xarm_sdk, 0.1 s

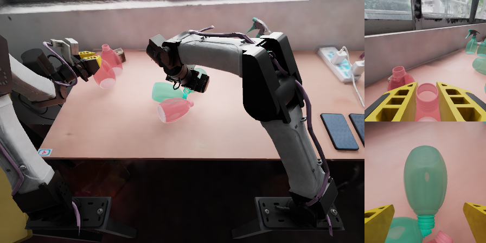R 433 -27 85, 55 -29 -78, -45 -89 1, 93. L 493 321 151, 77 -64 0, -64 -77 0, 24. Camera -87 -6 545, 59 1 -81, 0 -100 -1
right.set_servo_cartesian([432.9, -27.5, 84.9, 179.1, -38.5, -26.3])
right.set_gripper_position(837)
left.set_servo_cartesian([492.8, 320.8, 151.4, 49.0, -89.9, 91.0])
left.set_gripper_position(217)

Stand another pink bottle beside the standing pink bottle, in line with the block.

right.set_servo_cartesian([453.2, -32.1, 64.1, 181.0, -39.2, -27.5])
right.set_gripper_position(843)
left.set_servo_cartesian([494.5, 319.4, 142.3, -45.0, -89.5, 185.4])
left.set_gripper_position(171)
